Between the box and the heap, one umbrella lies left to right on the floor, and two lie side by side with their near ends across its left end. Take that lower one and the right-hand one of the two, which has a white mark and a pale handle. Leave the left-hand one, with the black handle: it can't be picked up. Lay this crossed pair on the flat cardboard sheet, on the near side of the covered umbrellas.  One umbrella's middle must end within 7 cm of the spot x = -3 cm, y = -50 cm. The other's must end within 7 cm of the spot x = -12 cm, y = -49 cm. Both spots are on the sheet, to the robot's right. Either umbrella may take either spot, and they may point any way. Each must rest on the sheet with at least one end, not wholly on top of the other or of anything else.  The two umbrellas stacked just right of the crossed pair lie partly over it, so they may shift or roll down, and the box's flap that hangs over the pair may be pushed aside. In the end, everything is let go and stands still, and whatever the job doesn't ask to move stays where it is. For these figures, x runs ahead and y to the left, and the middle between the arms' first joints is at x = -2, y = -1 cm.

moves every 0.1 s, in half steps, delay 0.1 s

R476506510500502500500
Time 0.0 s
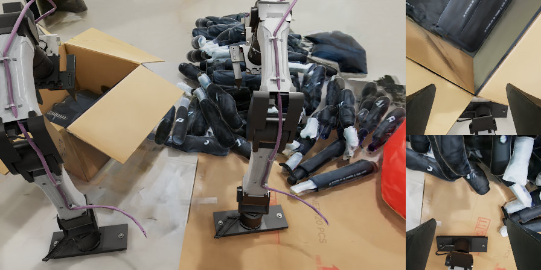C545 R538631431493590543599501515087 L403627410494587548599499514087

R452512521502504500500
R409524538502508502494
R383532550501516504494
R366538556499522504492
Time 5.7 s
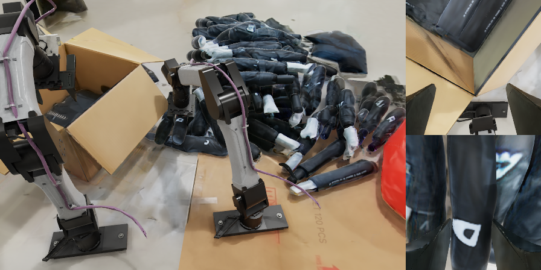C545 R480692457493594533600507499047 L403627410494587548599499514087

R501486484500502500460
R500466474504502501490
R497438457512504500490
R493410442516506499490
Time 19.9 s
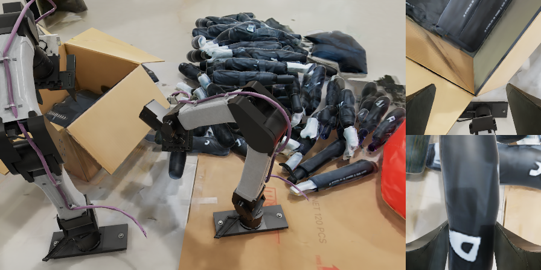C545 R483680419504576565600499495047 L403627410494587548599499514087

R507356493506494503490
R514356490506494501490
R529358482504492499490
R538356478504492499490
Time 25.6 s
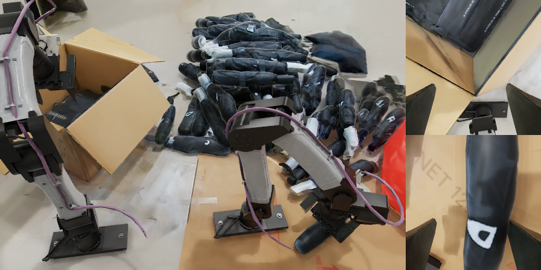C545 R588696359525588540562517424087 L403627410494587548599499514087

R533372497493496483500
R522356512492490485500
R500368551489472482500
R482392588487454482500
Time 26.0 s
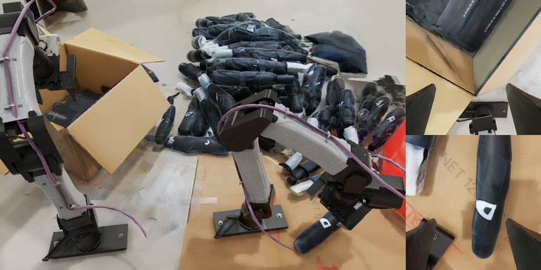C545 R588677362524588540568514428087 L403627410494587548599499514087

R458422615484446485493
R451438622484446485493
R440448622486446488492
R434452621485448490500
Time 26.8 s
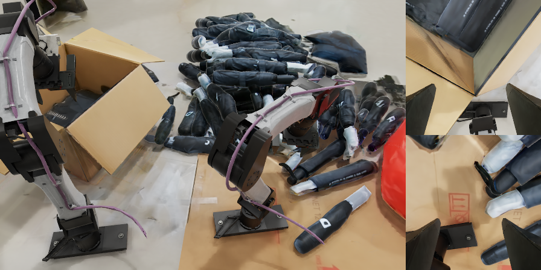C545 R559666401495593536600504505077 L403627410494587548599499514087

R367488546497422491500
R364488543499420492500
R363490545499420492500
R362490551501422492500
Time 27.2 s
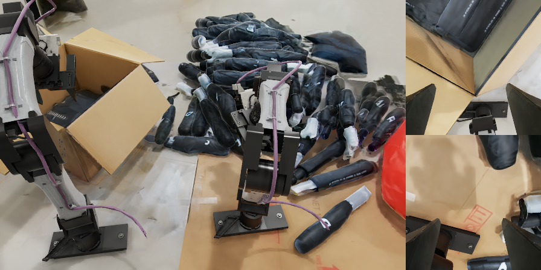C545 R534667407479595524583504555077 L403627410494587548599499514087

R364486568507428491500
R365482576509434491500
R365480584509438491500
R367480588511438492500
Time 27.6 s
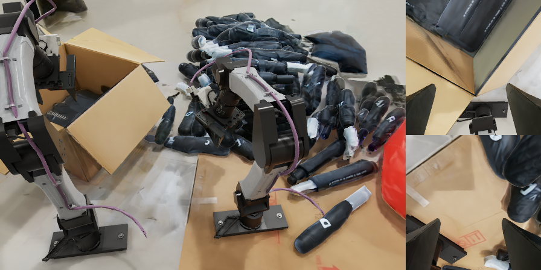C545 R511668417475596512554504584077 L403627410494587548599499514087

R366488592513438492500
R366496594515436492500
R390538582515446492500
R415574568515456492500
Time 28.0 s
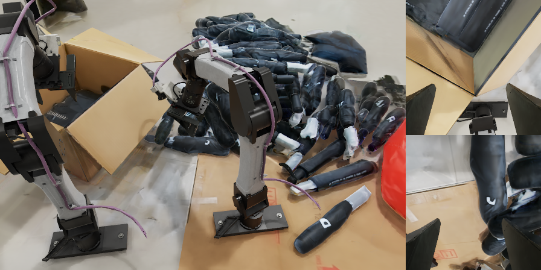C545 R489672430475597505523501597077 L403627410494587548599499514087

R453582543513472494500
R474574526509484493500
R493546507505492493500
R496522501503494494500
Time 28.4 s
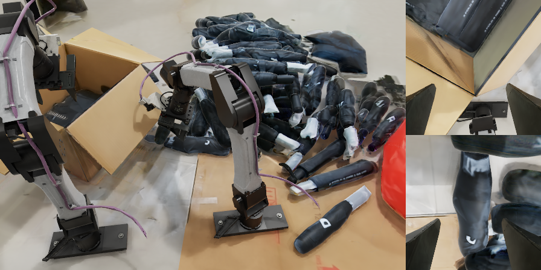C545 R483685436476597506513497599077 L403627410494587548599499514087

R496506501505496497500
R493502503505496497500
R496502501
R496502501
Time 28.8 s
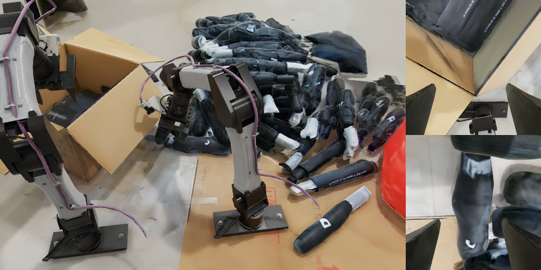C545 R483685436476597506512496599077 L403627410494587548599499514087

R496502501
hold
hold
hold
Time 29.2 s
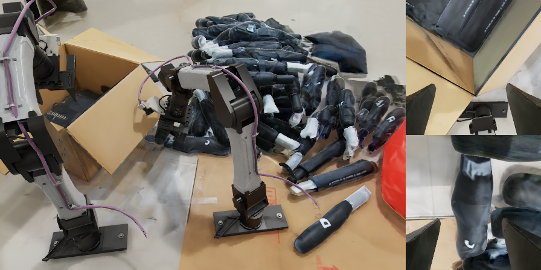C545 R483685436477597507511495599077 L403627410494587548599499514087

hold
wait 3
R504524501500504500500
R508550501
R513564496498506500500
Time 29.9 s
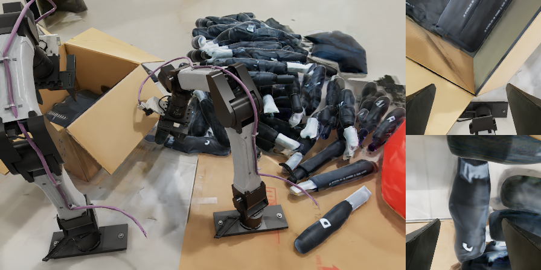C545 R482688437476597509511493599077 L403627410494587548599499514087

R515564494496506497500
R512554498496506497494
R510548500496506499494
R510530500498506500500
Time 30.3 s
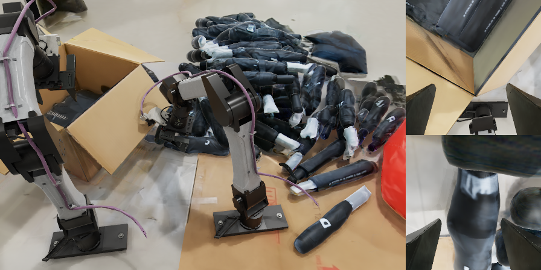C545 R483699436477597509511494599071 L403627410494587548599499514087

R510514500498506500500
R508502501
R508498503
R508498503498506500500
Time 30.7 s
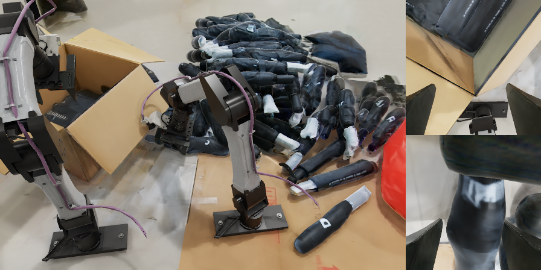C545 R484701435477597508511494599071 L403627410494587548599499514087

R508498503
R506498503
R504498503
R504498503
R504498503
hold
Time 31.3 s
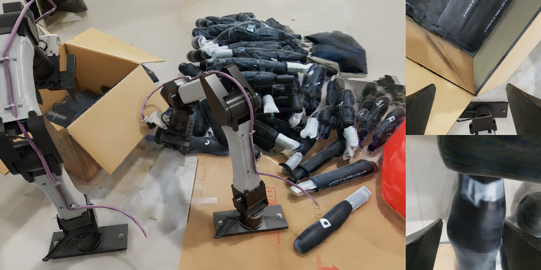C545 R484701435478597508513495599071 L403627410494587548599499514087

hold
hold
R499498504
R497498504
R497498504
R499498504
R499498504
R497498504
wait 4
R500498500502500500460
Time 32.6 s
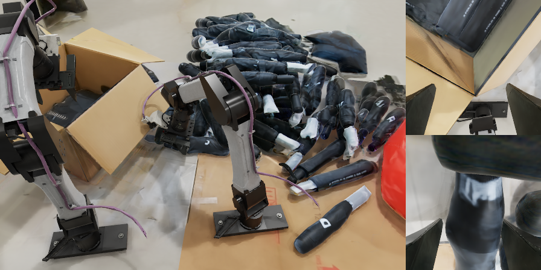C545 R484701436478597508513495599071 L403627410494587548599499514087

R500500500500500500460
R500500498500500500460
R499500496500498500460
R496496477500498500460
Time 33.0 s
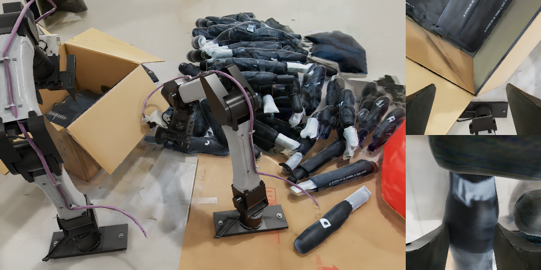C545 R484701436478597509513494599047 L403627410494587548599499514087

R493494456500498500460
R492490432
R490484409
R492468396497504504490
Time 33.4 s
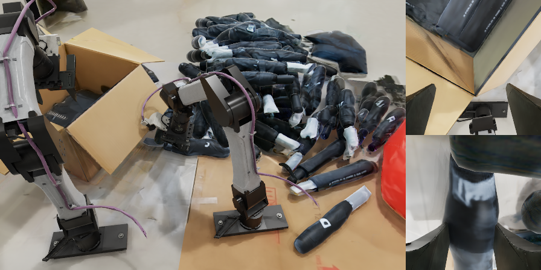C545 R484701429479597508513495599047 L403627410494587548599499514087

R496452398501506504490
R528418427503518509490
R557394456504526511490
R584398465508534515490
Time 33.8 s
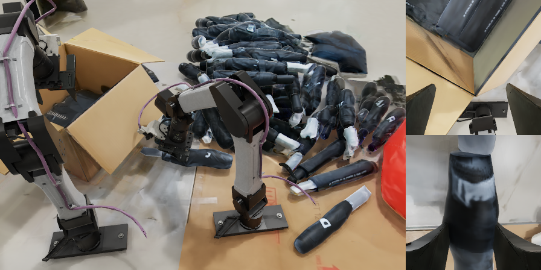C545 R488691415479598506518498598047 L403627410494587548599499514087

R599414461509536518490
R589444449508528515490
R573464447506522513490
R538484463504512511490
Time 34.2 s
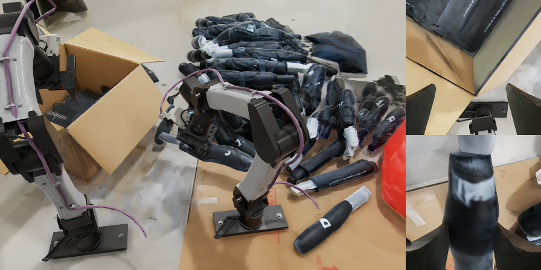C545 R503679409475596515536495593047 L403627410494587548599499514087

R516494478501506508490
R500498490
R499500492
R499500492
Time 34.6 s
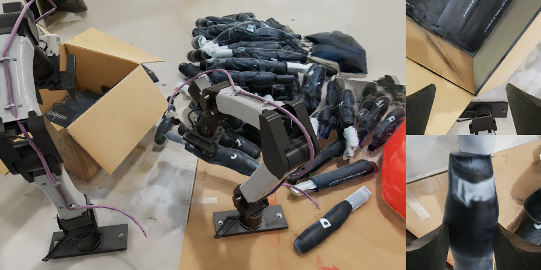C545 R505678407474595515538496592047 L403627410494587548599499514087

R501500492
R501498494
hold
hold
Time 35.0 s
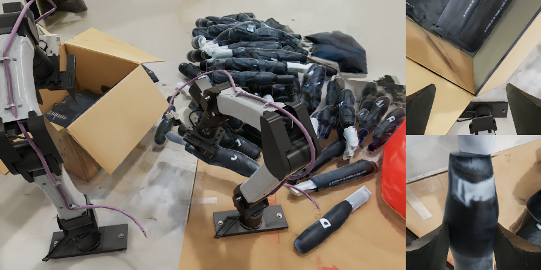C545 R505678407472595515539496592047 L403627410494587548599499514087

hold
hold
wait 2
R523476508502510500490
R545452513502520502490
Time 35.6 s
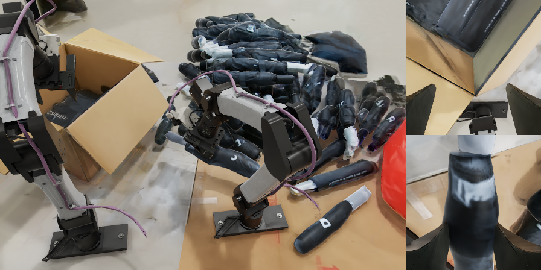C545 R506678406472595515540497592047 L403627410494587548599499514087

R573414528505534507490
R582380547512540512490
R588362556516542513490
R591364553516542513490
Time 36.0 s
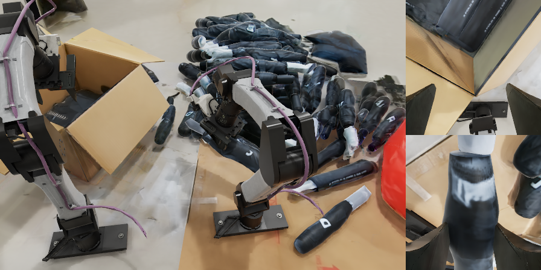C545 R522664409475595520564501577047 L403627410494587548599499514087

R601378540513544510490
R611394530509548509490
R624430499507554505490
R633458476508560503490
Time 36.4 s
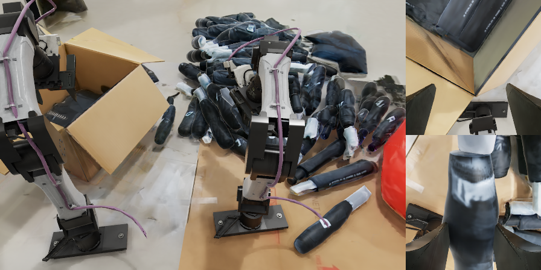C545 R542647411480593532587502549047 L403627410494587548599499514087

R637482453504562501490
R637488442505562497490
R637490440507562495490
R637494437505562495490
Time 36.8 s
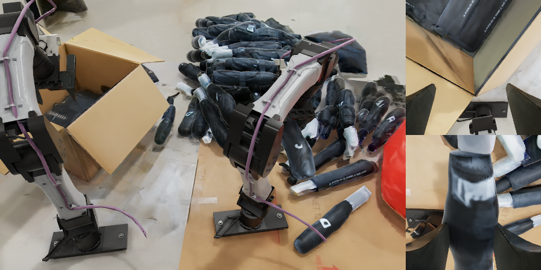C545 R566646399495593537600503506047 L403627410494587548599499514087

R631506427501558496490
R630518421499556496490
R614536407497550493490
R598552392495546495490
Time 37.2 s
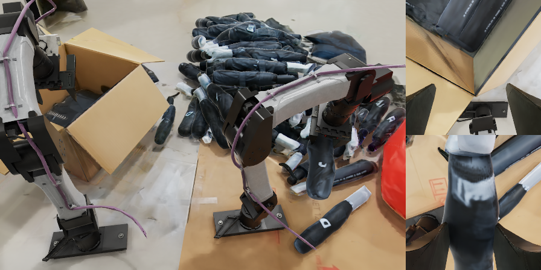C545 R588649384512592536594501466047 L403627410494587548599499514087

R579570381490542500490
R574580378489540504490
R570586377487538504490
R566590375487538506490
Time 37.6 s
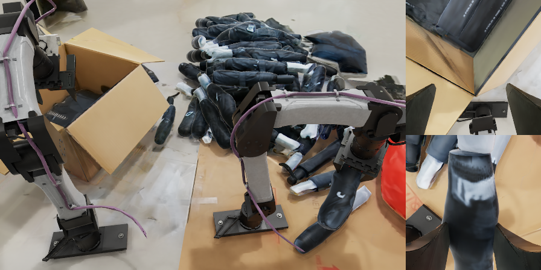C545 R601660364524593528580498440047 L403627410494587548599499514087

R544608385484536510490
R526628397484532514490
R503638419485526518490
R490640432485524518490
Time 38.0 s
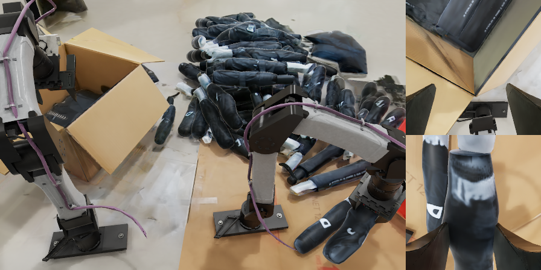C545 R608679347527595517566495425047 L403627410494587548599499514087

R487614453487518516490
R485590467490512515490
R489566478492508511490
R493556481494506509490
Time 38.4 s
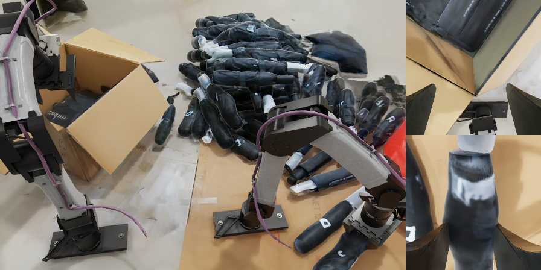C545 R607694341524596511561494421047 L403627410494587548599499514087

R494540487497504508490
R493526491497504508490
R501516494497502506529
R509514495495502505529
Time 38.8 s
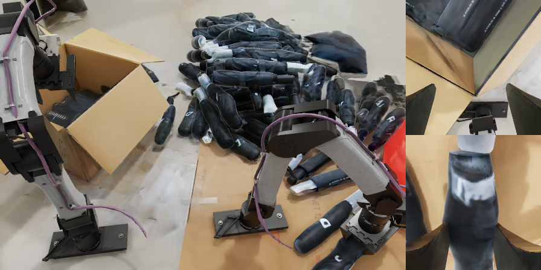C545 R606698340523597511560495420049 L403627410494587548599499514087

R509514495495500505525
R507514495497500506500
R509510495
R509510495
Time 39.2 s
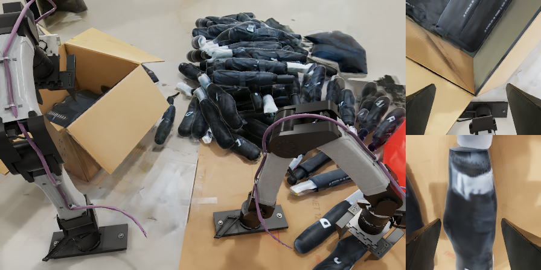C545 R606698340522597510559495419075 L403627410494587548599499514087

R511510496
R510510498
R509506495
R509498497
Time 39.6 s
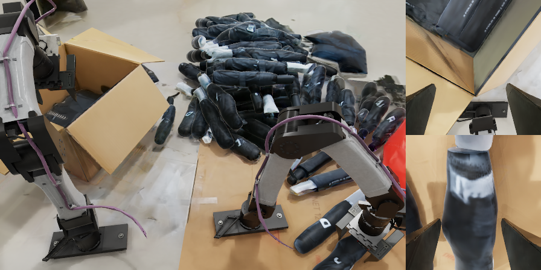C545 R606700340520597510559496419075 L403627410494587548599499514087

R506498499
hold
hold
hold
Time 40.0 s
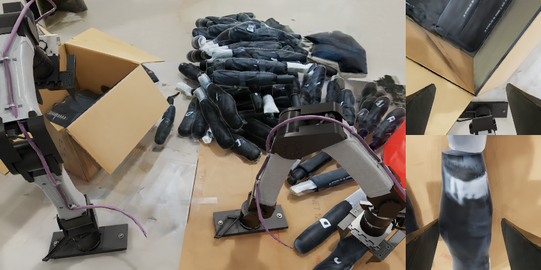C545 R607700339520598509559495419075 L403627410494587548599499514087

R506480501
R510460500
R512440498
R512430498
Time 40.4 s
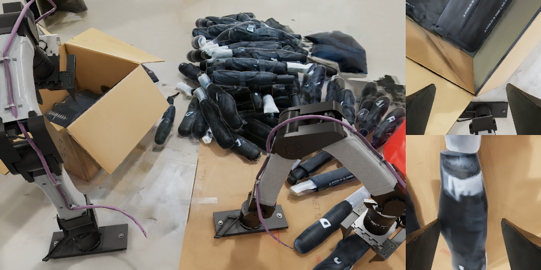C545 R609695339520598509559496419075 L403627410494587548599499514087

R510408502503500492500
R508388503508498487500
R505364509520498475500
R506348515530496464500
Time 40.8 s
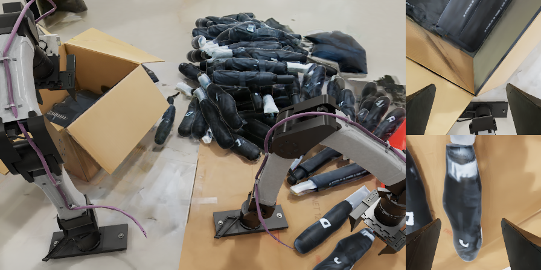C545 R610680339520597512559498419075 L403627410494587548599499514087

R502364514534494463500
R501384520534492463500
R501428520524490473500
R499460518515492482500
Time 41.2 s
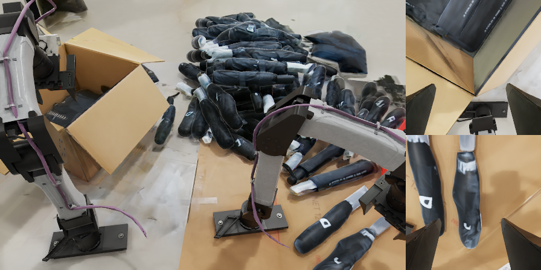C545 R610662340534590526558502419075 L403627410494587548599499514087

R498478514508494489500
R495482507505496493500
R493484505503496492500
R493484505503496492500
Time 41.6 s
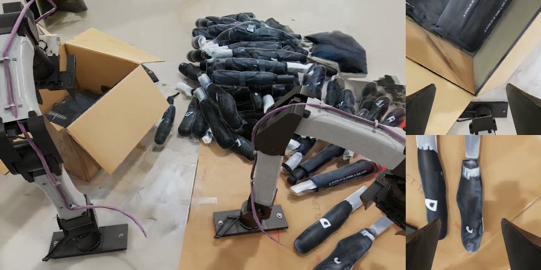C545 R611662341535589529560503420075 L403627410494587548599499514087

R493486503503498494500
R494492501
R498498500
hold
